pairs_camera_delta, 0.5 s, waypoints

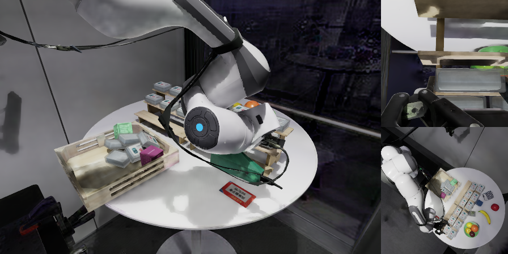R 216 30 639, 58 10 81, -76 -31 57, 77. Camera 453, -1 -87 -49

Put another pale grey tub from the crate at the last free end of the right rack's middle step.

position x=+1 y=+8 z=-6 rotation rx=-0.1 ry=+1.8 rz=+1.5 grip=-40
